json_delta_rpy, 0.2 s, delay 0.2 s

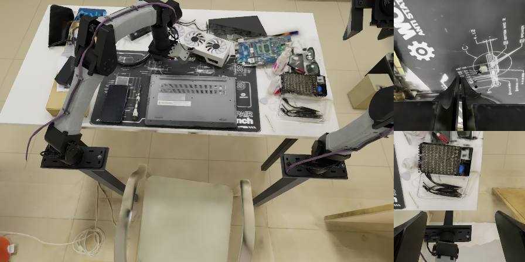R 276 -443 314, 47 -1 -88, 2 -100 2, 87. L 431 164 17, 1 -3 -100, -94 33 -2, 3. Camera -240 -13 773, 42 1 -91, 4 -100 1

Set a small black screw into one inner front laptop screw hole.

{"left": {"position": {"x": -35.4, "y": -38.4, "z": 2.5}, "rotation": {"roll": -4.0, "pitch": -8.7, "yaw": 5.1}, "grip": 0.00}}
